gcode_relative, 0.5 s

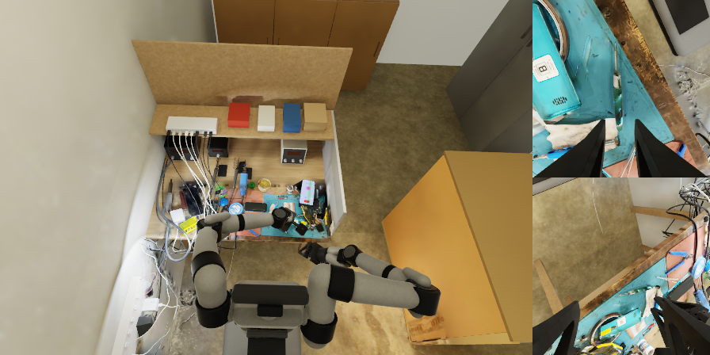R 247 -165 140, 18 54 -82, 25 78 57, 67. L 402 -70 68, 0 0 -100, -85 53 0, 23. Camera -110 21 1369, 51 0 -86, 5 -100 3

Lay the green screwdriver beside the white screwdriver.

T1 G91 G1 X0.0 Y0.0 Z0.0 A0.0 B0.0 C0.0 S68.2
T2 G91 G1 X3.8 Y1.9 Z-35.3 A0.4 B0.4 C2.3 S23.8
